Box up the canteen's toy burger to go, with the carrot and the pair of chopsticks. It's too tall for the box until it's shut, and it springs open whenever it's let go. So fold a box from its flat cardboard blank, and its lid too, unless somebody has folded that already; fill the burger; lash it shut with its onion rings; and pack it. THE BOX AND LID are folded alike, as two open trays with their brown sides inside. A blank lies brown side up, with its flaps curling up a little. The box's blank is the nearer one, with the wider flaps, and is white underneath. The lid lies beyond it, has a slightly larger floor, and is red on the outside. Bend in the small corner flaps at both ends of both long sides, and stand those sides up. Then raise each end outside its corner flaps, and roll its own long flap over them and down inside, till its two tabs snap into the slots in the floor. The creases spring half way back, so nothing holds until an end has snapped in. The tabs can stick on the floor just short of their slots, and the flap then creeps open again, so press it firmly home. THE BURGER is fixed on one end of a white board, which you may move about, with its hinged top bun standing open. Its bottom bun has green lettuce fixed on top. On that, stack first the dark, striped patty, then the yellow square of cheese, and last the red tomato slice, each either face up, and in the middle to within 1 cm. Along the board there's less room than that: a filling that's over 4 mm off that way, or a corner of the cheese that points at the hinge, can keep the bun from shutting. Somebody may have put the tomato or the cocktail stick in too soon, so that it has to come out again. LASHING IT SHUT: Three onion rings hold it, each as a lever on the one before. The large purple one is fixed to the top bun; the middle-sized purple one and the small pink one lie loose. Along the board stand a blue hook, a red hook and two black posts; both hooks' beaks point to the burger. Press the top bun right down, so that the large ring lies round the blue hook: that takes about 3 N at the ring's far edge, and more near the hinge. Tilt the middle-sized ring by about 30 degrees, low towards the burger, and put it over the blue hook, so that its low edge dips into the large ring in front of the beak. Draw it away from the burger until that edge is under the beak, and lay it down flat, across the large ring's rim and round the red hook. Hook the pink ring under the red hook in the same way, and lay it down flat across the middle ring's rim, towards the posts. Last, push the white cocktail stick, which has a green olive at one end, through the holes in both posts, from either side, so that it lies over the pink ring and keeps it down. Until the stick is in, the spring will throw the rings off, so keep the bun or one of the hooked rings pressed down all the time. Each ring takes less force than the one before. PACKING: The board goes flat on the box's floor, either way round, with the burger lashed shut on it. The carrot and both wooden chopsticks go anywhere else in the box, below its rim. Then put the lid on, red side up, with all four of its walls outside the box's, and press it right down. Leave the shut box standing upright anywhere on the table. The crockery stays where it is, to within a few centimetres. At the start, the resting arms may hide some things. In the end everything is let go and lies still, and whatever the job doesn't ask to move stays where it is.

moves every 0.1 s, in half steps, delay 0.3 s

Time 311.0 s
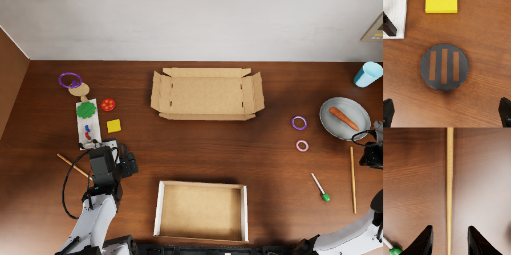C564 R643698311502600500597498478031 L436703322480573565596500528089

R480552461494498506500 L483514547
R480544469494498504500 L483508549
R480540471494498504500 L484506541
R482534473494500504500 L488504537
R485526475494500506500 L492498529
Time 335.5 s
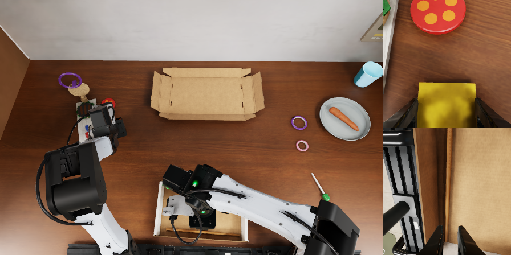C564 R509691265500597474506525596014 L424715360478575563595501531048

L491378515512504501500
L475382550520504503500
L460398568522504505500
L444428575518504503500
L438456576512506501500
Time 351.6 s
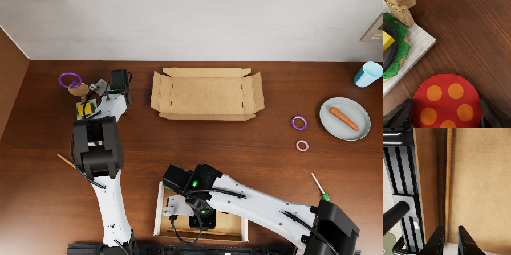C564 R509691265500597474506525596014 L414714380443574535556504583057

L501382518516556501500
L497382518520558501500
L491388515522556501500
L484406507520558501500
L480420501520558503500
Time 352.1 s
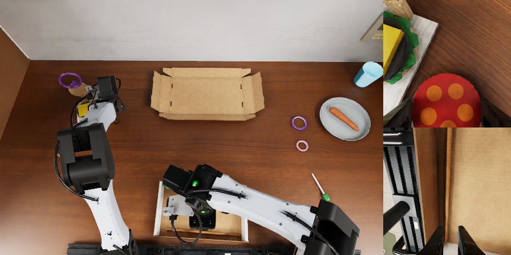C564 R509691265500597474506525596014 L415711374458580543577506563057

L466428502522550503500
L458430504522540505500
L463428514522530505500
L465426522524520507500
L468426530524514507500
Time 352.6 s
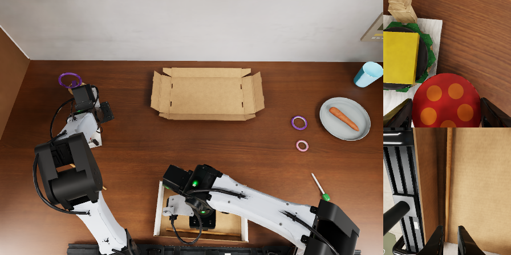C564 R509691265500597474506525596014 L410709368476582552592502538057

L466428528524508507500
L464430528522506507500
L466432530522504507500
L468436530522504507500
L468438530521502509500
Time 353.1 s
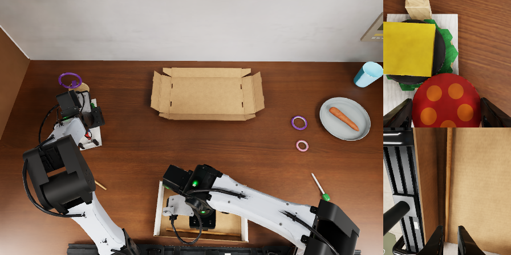C564 R509691265500597474506525596014 L404709365482582555595500530057

L468440530520502507500
L468442530520502507500
L472442532520502507500
L476442533518500507500
L482444533518500507500
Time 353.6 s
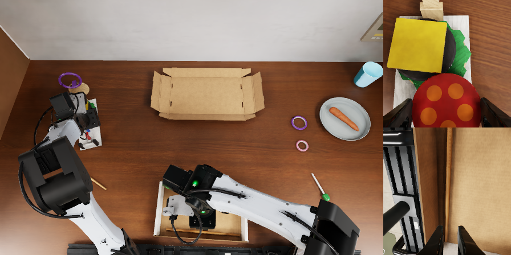C564 R509691265500597474506525596014 L401709364483581556596500529057

L482444535518500507500
L482444535518500507500
L482444533518500507500
L484448531516500507500
L487454525514500505500
L491464517510500503500
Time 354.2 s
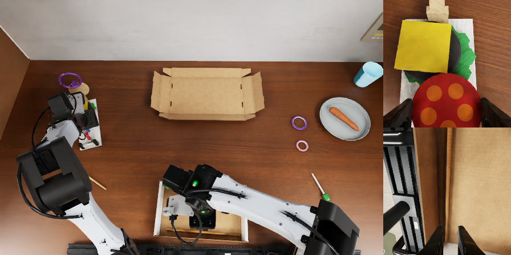C564 R509691265500597474506525596014 L399708365483579558596500529057

L496474508
L496478506
L498482504
L498486502
L500492502
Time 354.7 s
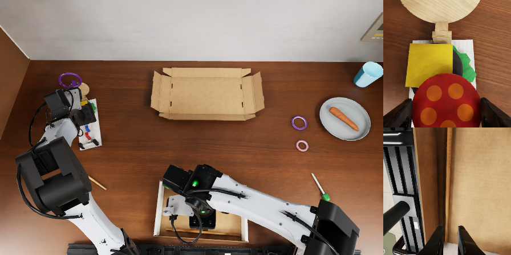C564 R509691265500597474506525596014 L398704368481576562596500529057

hold
hold
hold
L493506512
L487508521
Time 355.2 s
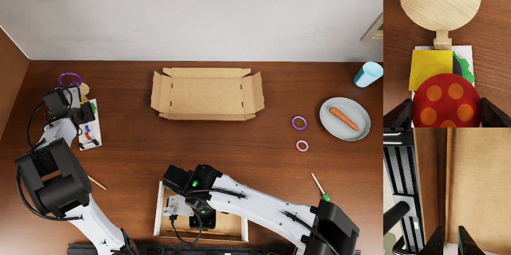C564 R509691265500597474506525596014 L398702368481575563596500529057

L485514525
L489538517492500496500
L494562508486500493500
L498570502486500493500
L502570498488500493500
L502568494488500495500
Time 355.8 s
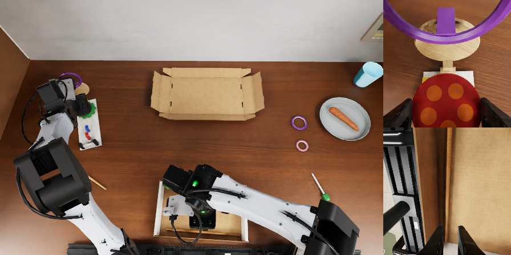C564 R509691265500597474506525596014 L395695374479570568596502529057

L504568494490500495500
L502566494490500495500
L504564492488500495500
L505564490488500495500
L505560490488500495500
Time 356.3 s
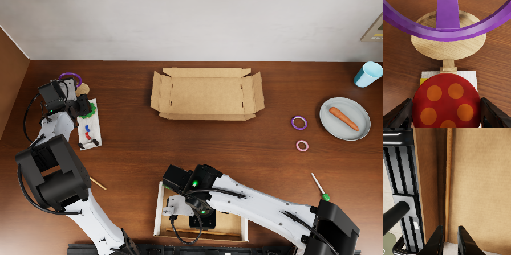C564 R509691265500597474506525596014 L394698375479571567596501529057

L505558490490500495500
L505558490490500495500
L505560490488500495500
L505554488488500495500
L503534490492500496500
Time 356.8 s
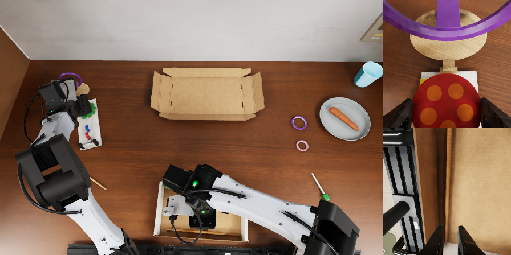C564 R509691265500597474506525596014 L394699376479571567596501529057

L504514494
L502506494
L502506494
L502506496
L502504496
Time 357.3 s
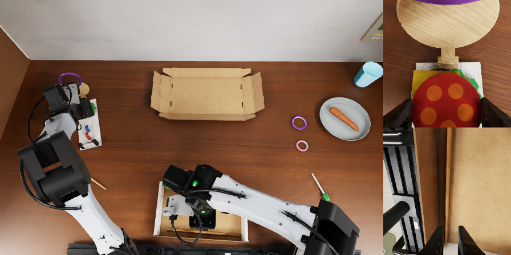C564 R509691265500597474506525596014 L394705375481575564596501529057

L502504496
L502504496
L502504498
hold
hold
hold
